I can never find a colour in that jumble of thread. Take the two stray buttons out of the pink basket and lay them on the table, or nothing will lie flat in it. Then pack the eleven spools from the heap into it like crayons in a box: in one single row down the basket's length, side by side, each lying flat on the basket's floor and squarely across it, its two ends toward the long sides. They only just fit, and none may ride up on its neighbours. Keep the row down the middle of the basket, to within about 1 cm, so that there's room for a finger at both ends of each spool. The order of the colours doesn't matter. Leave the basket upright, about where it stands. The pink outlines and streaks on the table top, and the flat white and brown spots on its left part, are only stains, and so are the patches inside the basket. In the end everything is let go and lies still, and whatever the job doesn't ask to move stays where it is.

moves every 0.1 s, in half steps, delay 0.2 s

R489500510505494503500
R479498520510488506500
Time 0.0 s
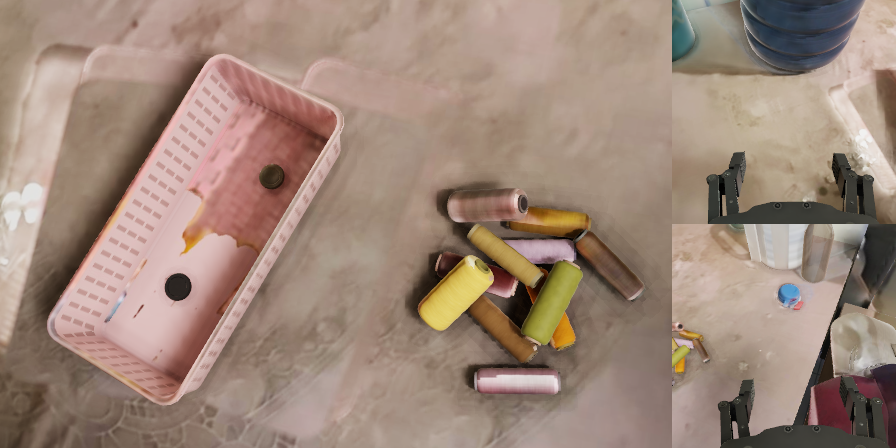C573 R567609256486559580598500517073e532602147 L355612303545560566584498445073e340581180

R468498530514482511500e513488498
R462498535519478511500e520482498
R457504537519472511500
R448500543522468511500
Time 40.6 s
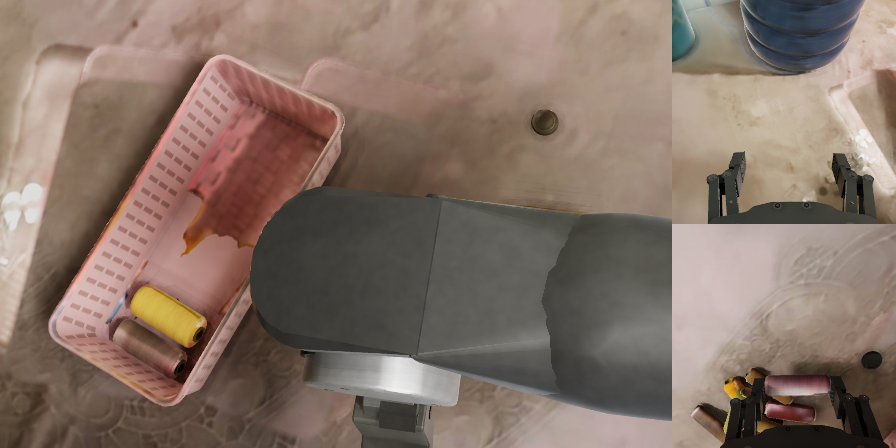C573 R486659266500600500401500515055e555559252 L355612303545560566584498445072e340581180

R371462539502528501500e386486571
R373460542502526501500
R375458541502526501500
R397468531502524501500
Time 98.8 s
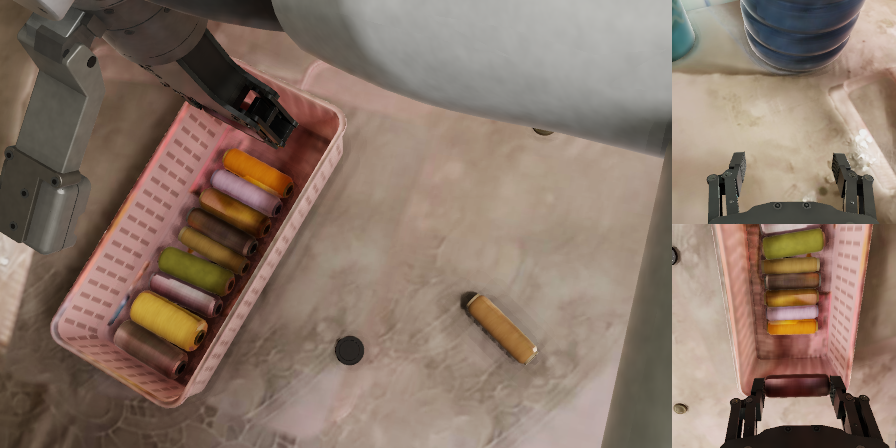C573 R455649305500600500414500551055e519552272 L355612303545560566584498445072e340581180

R502568497
R502554497
R500540496
R498532492e502530501
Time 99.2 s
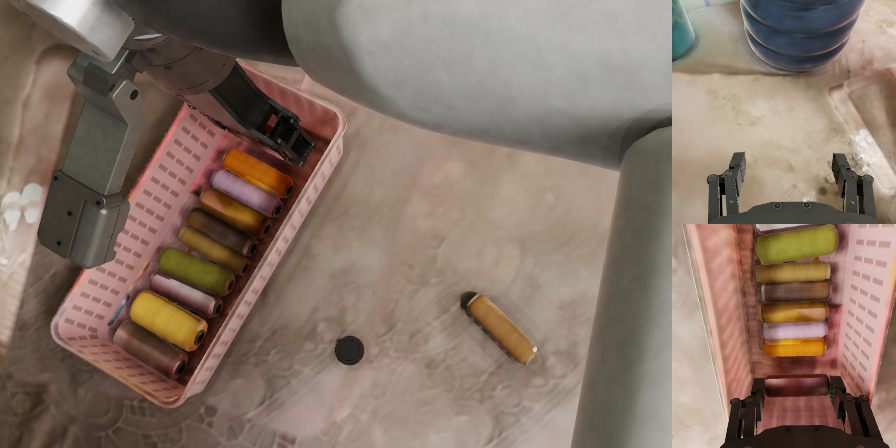C573 R456662306500600500414500551055e518558273 L355612303545560566584498445072e340581180

R495518490e504524500
R490508485
R494502491502500501514
R496502495500500500505
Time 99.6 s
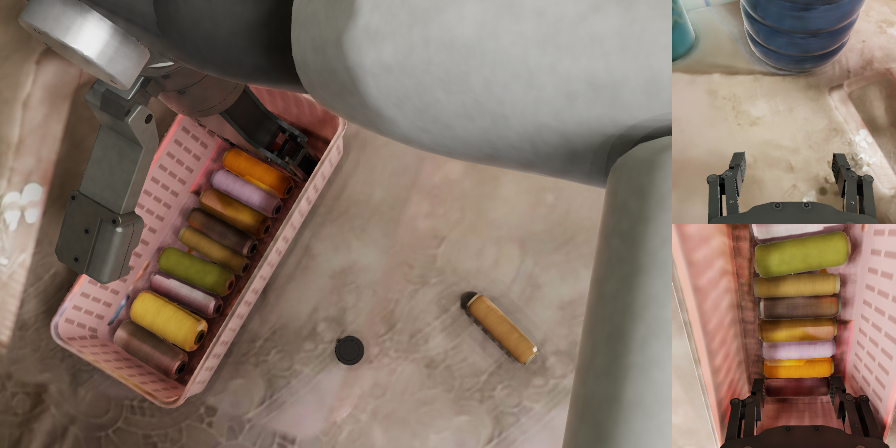C573 R455667304501600500414501551055e517563273 L355612303545560566584498445072e340581180

hold
hold
hold
hold
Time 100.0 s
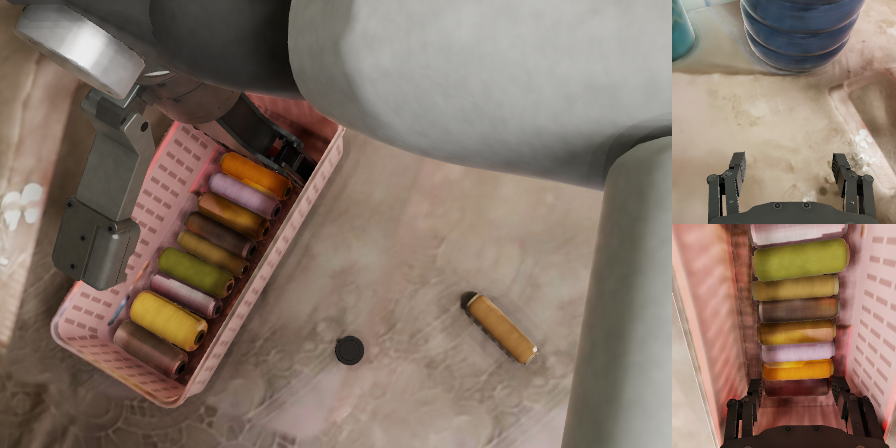C573 R455667304501600500414501551060e517563273 L355612303545560566584498445072e340581180

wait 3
R502486501
R501472503
R501438505
R502412504
R514416497504502500500
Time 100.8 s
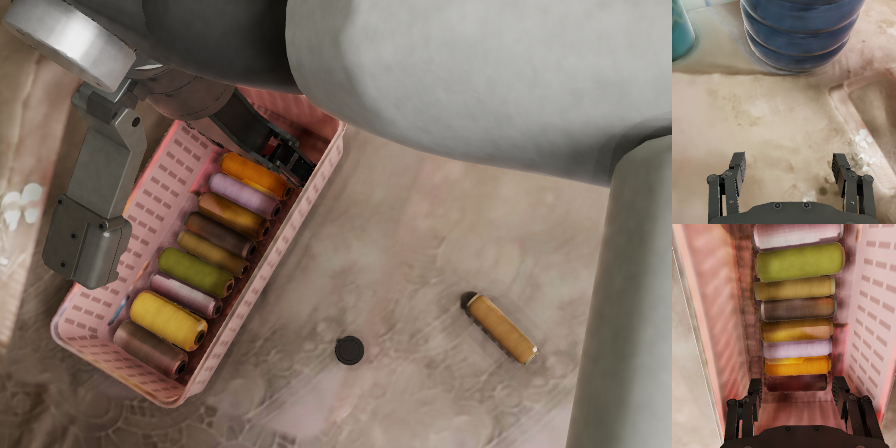C573 R455663303501600499414501551060e518561273 L355612303545560566584498445072e340581180

R525434485503504499500
R556474459500510500500
R577502444502518501500
R597524426500520500505
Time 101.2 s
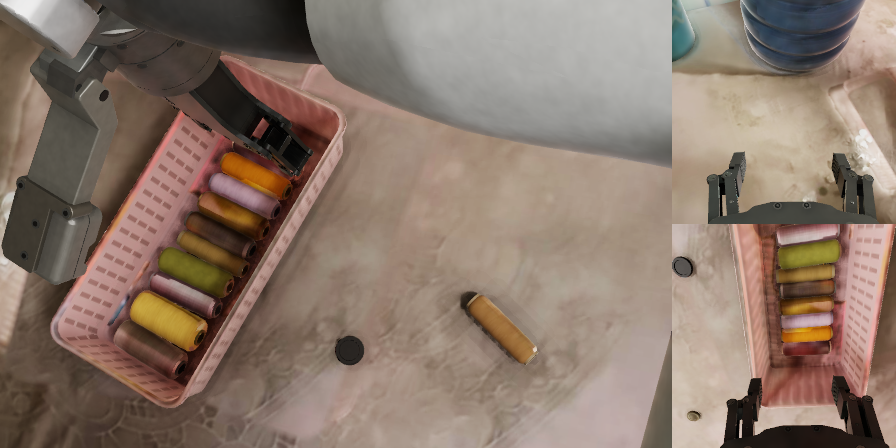C573 R459649300501600500416501554060e525552270 L355612303545560566584498445072e340581180

R603528420500518500505
R608530416498520499500
R605530416498520499500
R591528427500518500500
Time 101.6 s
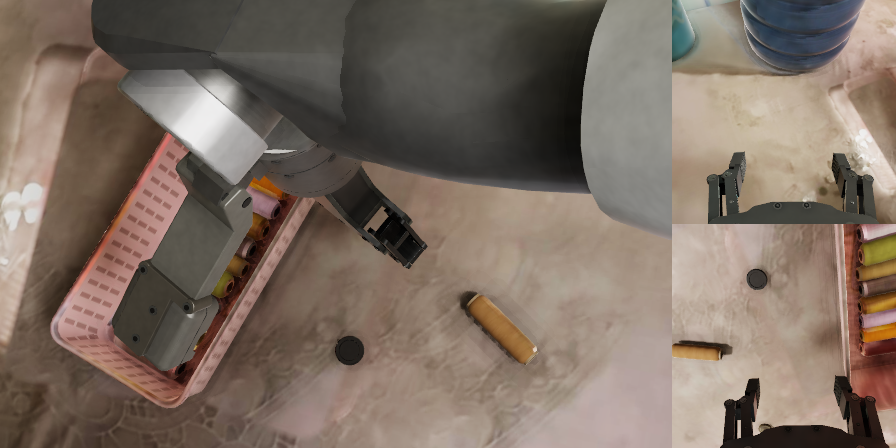C573 R478653286500600501424500565064e544551261 L355612303545560566584498445072e340581180

R576524436500518500500
R545524462498510499500
R520528482
R508518495
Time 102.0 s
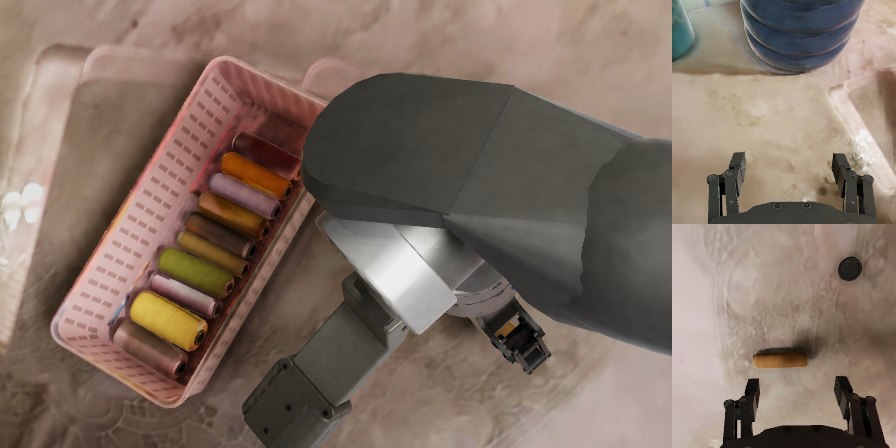C573 R494658272500600500433500575064e558552248 L355612303545560566584498445072e340581180

R507508497e507512493
Re507508493
hold
hold
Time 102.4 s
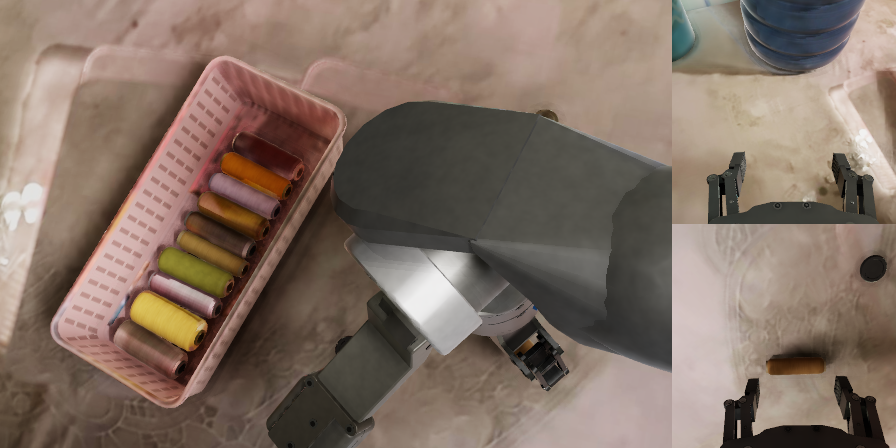C573 R496661271501600500433501575064e559554247 L355612303545560566584498445072e340581180

hold
R500506500
R500512500
R500518500500498500500
R501520498
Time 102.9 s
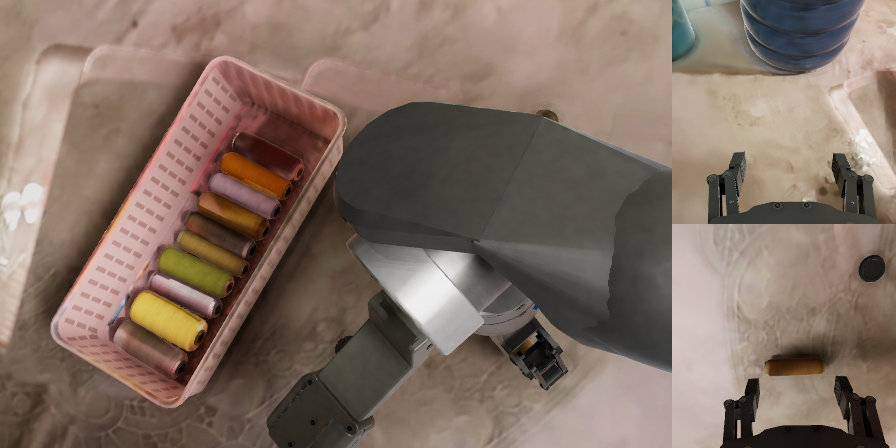C573 R496662271500600500434500575064e559555247 L355612303545560566584498445072e340581180

R502522497
R502522497e503524499
R501520498e504524498
R498516499
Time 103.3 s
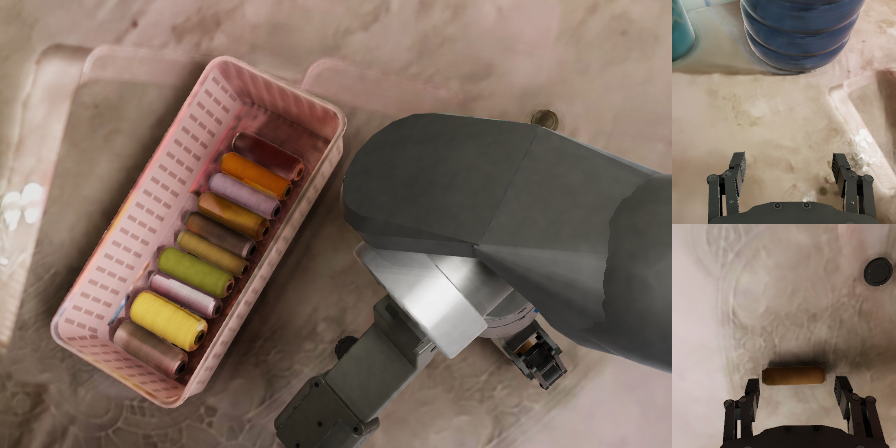C573 R496666271500600500433500574064e559557248 L355612303545560566584498445072e340581180

R500508500500500500484
R500504500500500500484
R500502500500500500490
R500502500500500500495
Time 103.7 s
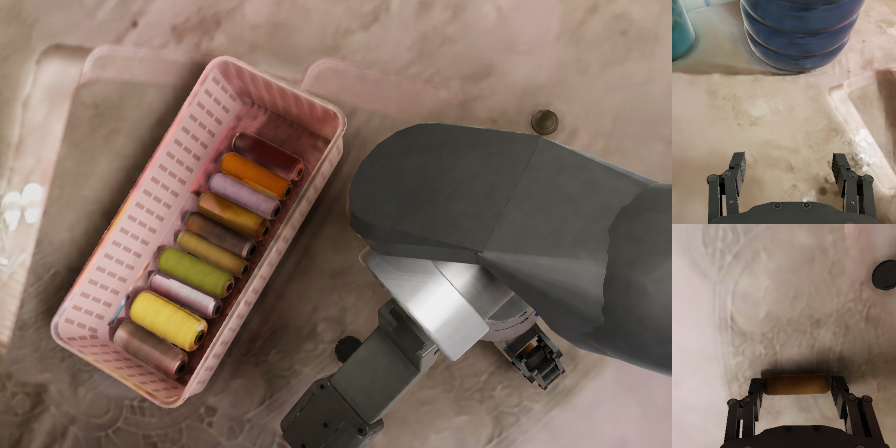C573 R496668271500600500433500574057e559560248 L355612303545560566584498445072e340581180

R500502500500500500495
R500502500500500500495
R500488500500500500505
R500474500
R493466507
R486468515
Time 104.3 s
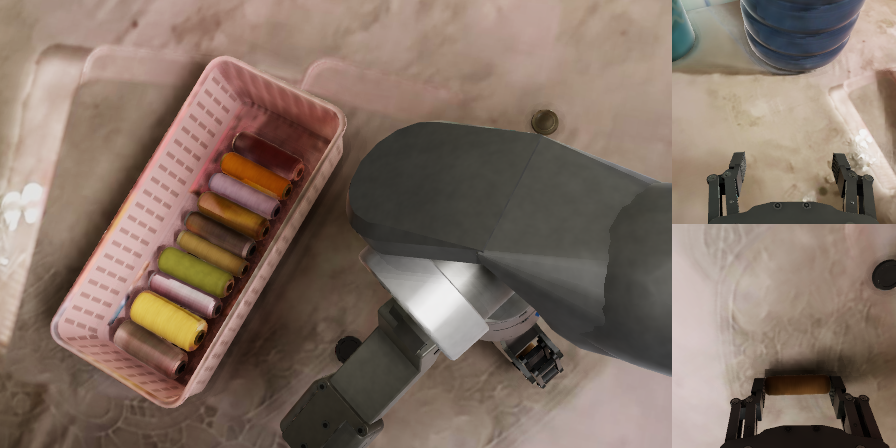C573 R496667271500600500433500574055e559559248 L355612303545560566584498445072e340581180

R464466536502492501500
R446462554502486501500
R426456575503482499500
R417452586503482499500
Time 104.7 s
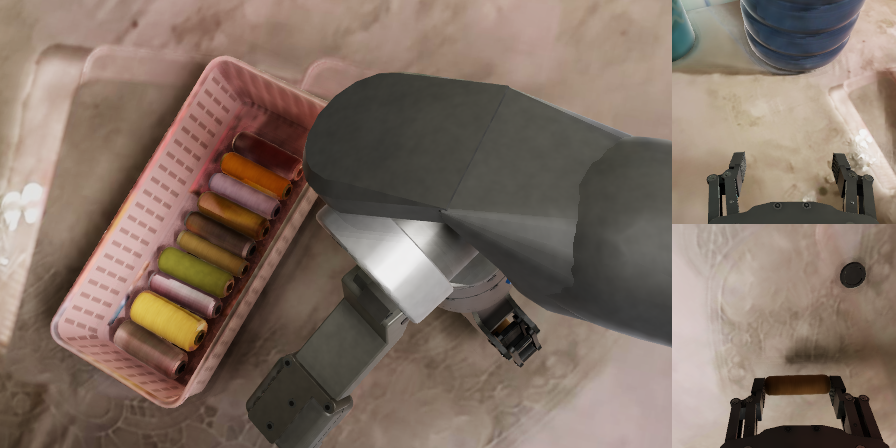C573 R491660275500600499431500572055e556557251 L355612303545560566584498445072e340581180

R412448591503482499500
R413448590502482501500
R416452584502482501500
R422454581503484499500e410472536
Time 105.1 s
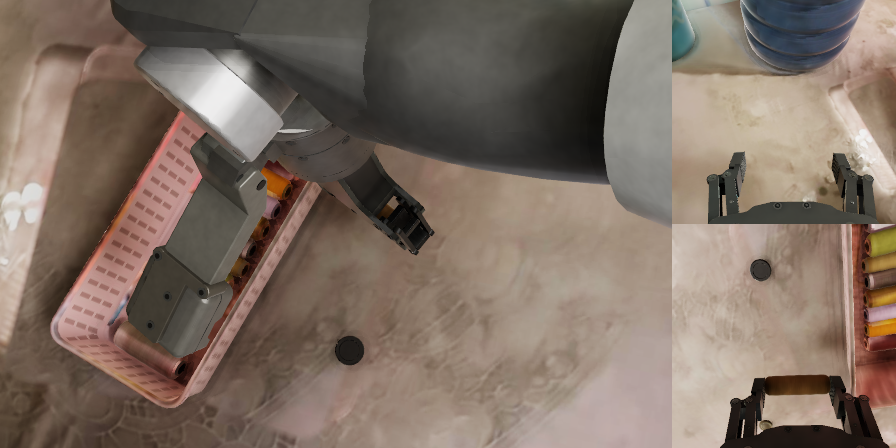C573 R474651291500600499421501561055e541553263 L355612303545560566584498445072e340581180

R437474565503488499500e421476527
R456494553503492499500
R482518526
R495528509
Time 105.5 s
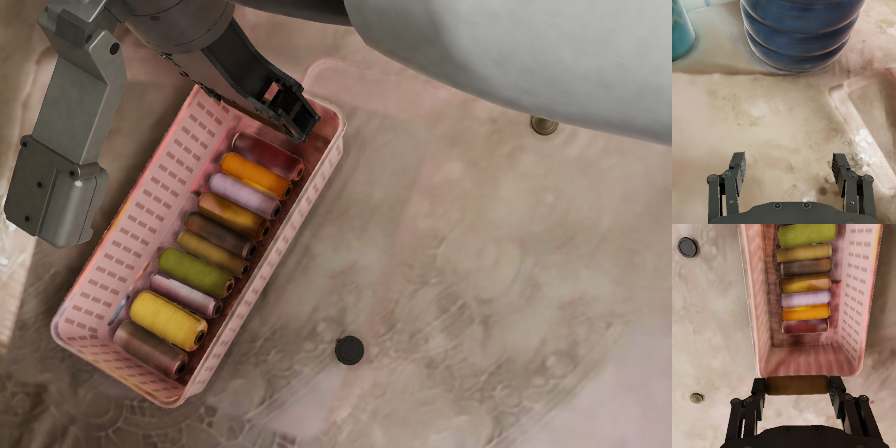C573 R459644306500600500415499552054e525550270 L355612303545560566584498445072e340581180

R502522501e489498503
R500508500e490492501
hold
hold
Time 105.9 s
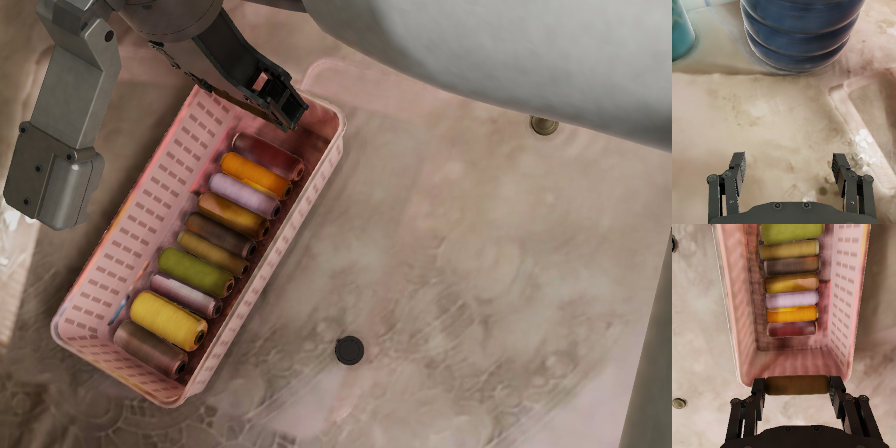C573 R457648308499600500414499552054e521552271 L355612303545560566584498445072e340581180

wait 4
R500510500
R500520500
R500546500
R503566499
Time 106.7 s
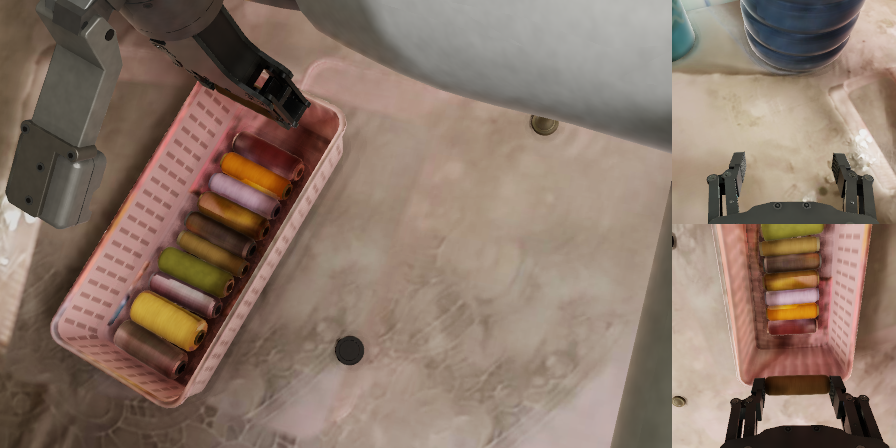C573 R457649308500600500414500552054e520552271 L355612303545560566584498445072e340581180

R502568497
R502558497
R499544497
R499536497
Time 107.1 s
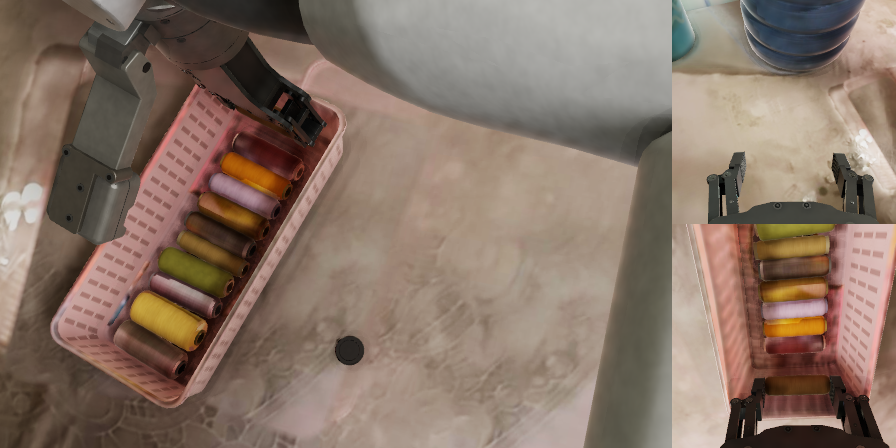C573 R458660309500600500414500552054e519558273 L355612303545560566584498445072e340581180

R498524496
R495516492e503522499
R496508495500500500514e505518499
R496504495499502502505
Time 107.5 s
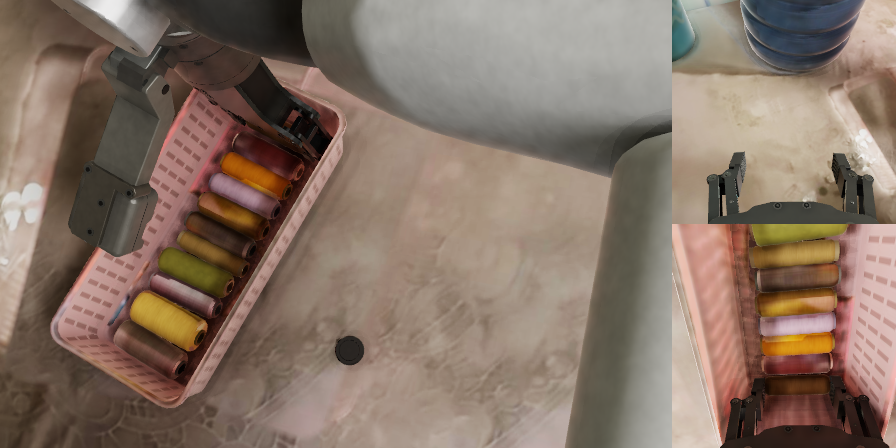C573 R458666308500600500414500551054e517562273 L355612303545560566584498445072e340581180

hold
hold
hold
hold
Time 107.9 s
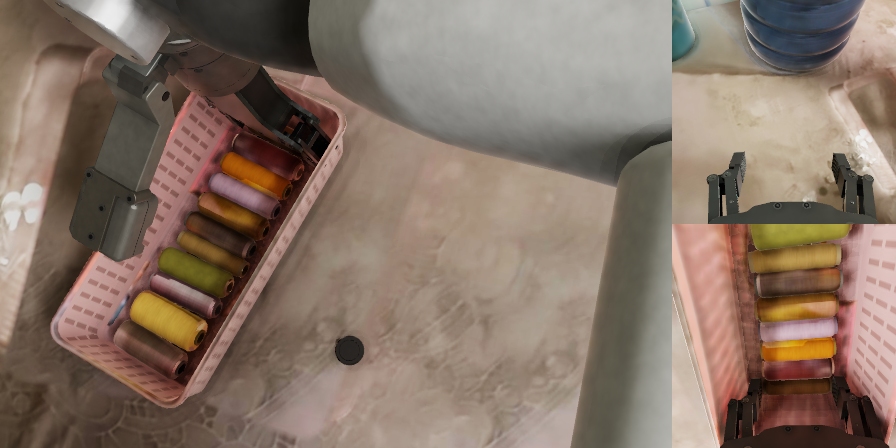C573 R457667308500600500415500552060e518563273 L355612303545560566584498445072e340581180

hold
R500488500
R500474500
R501442503
R501418503
R490396489
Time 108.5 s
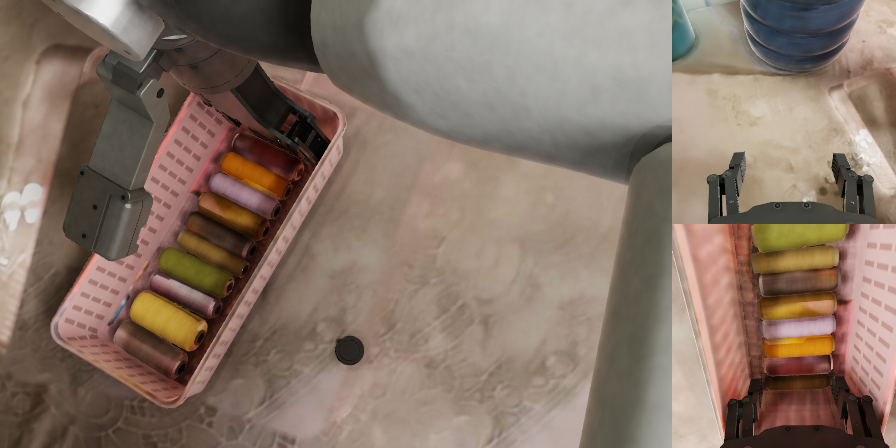C573 R457664307500600499415500552060e519561273 L355612303545560566584498445072e340581180

R479386473
R461398446502498501513
R451414426503498499513
R454432423500496500508
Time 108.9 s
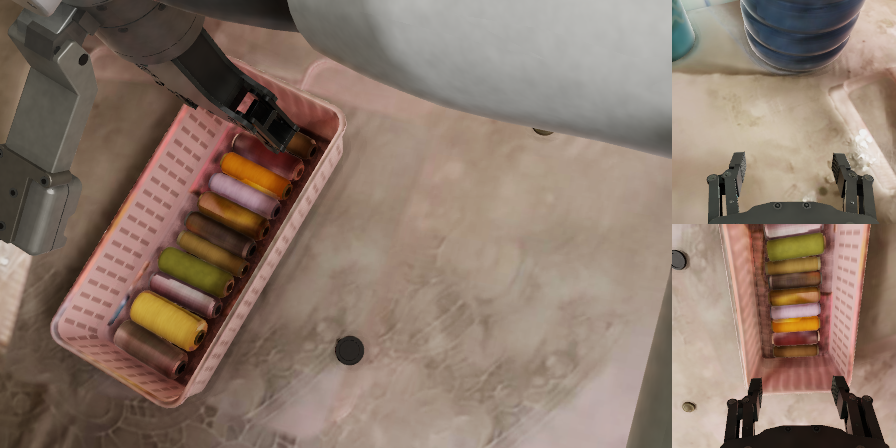C573 R455643303500600499415500553062e521551271 L355612303545560566584498445072e340581180

R458442435
R472462457e478446486
R482476472e476446485
R500490493
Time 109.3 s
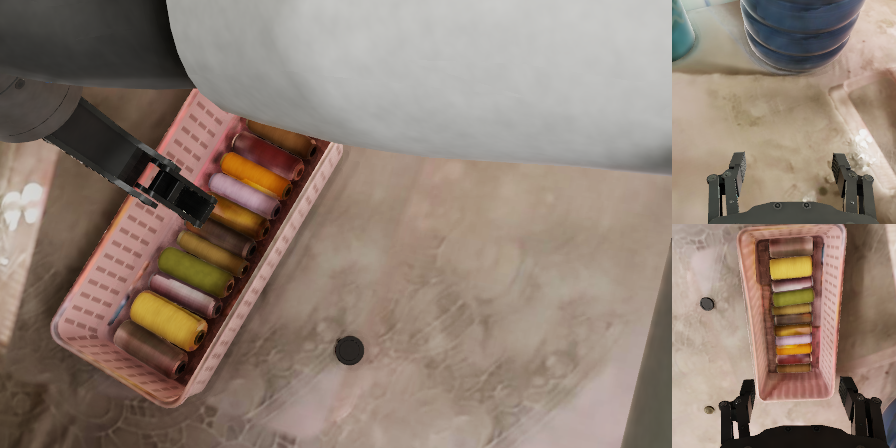C573 R446630288499600499415500552072e520542269 L355612303545560566584498445072e340581180

hold
hold
hold
hold
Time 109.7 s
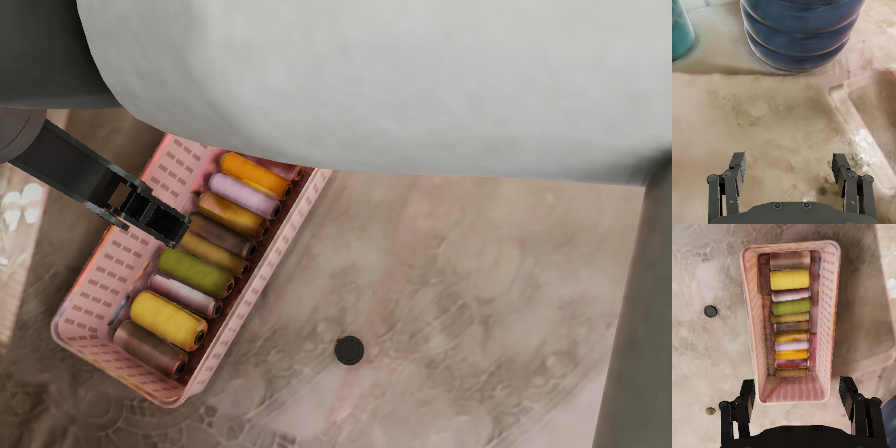C573 R444628286500600500414500552072e517537268 L355612303545560566584498445072e340581180

hold
hold
hold
hold
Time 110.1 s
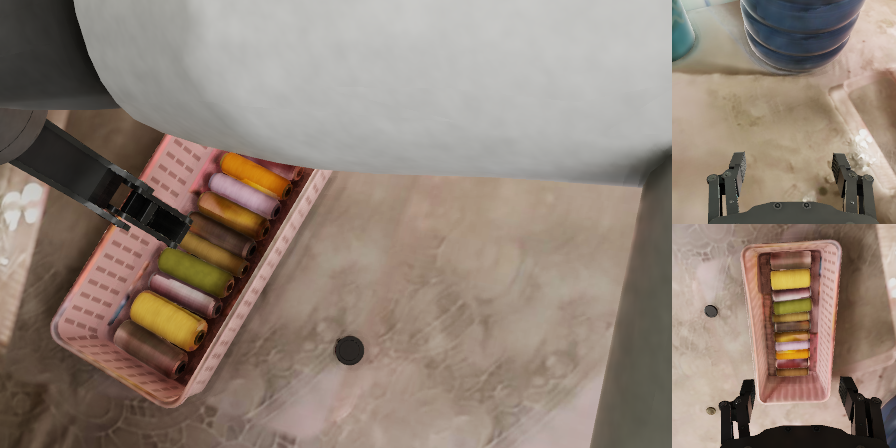C573 R445628286500600500414500552072e517536268 L355612303545560566584498445072e340581180

hold
hold
hold
hold
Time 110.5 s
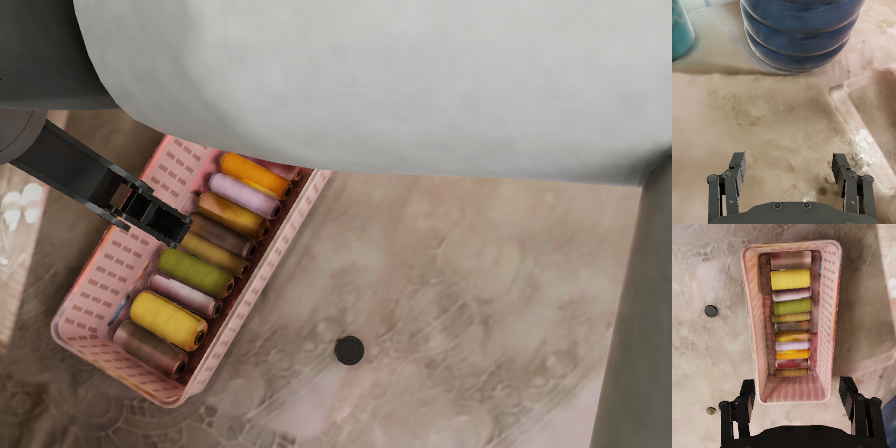C573 R445628286500600500414500552072e517536268 L355612303545560566584498445072e340581180

hold
hold
hold
hold
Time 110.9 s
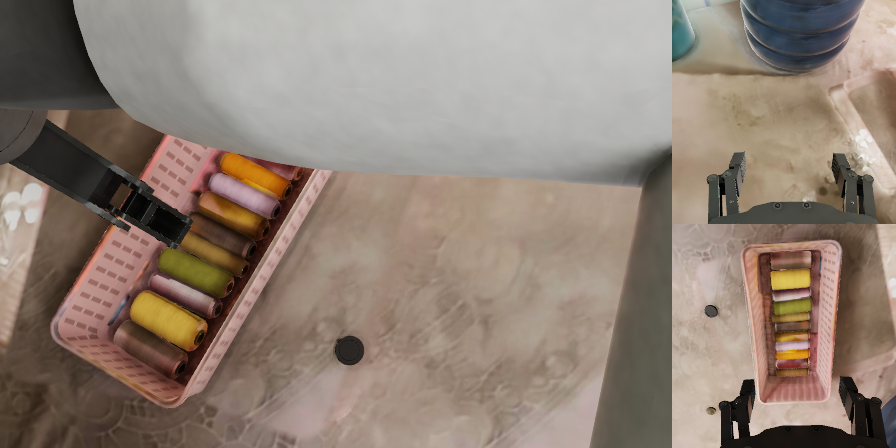C573 R445628286500600500414500552072e517536268 L355612303545560566584498445072e340581180

done
